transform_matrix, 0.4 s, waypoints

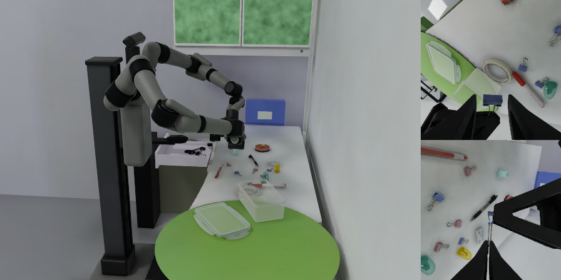R 422 -3 165, 2 81 -58, 0 58 81, 1. L 395 25 164, -1 -58 -81, 59 65 -47, 31. Camera 472 -1758 815, -9 94 -34, 100 9 0
right matrix: -1.000 0.001 0.017 0.422 0.015 0.583 0.812 -0.003 -0.009 0.813 -0.583 0.165; gripper: 0.001
left matrix: -0.808 0.589 -0.007 0.395 0.482 0.655 -0.582 0.025 -0.339 -0.474 -0.813 0.164; gripper: 0.031

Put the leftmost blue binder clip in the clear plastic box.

right matrix: -0.999 0.007 0.039 0.425 0.035 0.600 0.800 -0.018 -0.018 0.800 -0.599 0.170; gripper: 0.000
left matrix: -0.818 0.576 0.005 0.395 0.469 0.672 -0.573 0.039 -0.333 -0.466 -0.820 0.175; gripper: 0.032
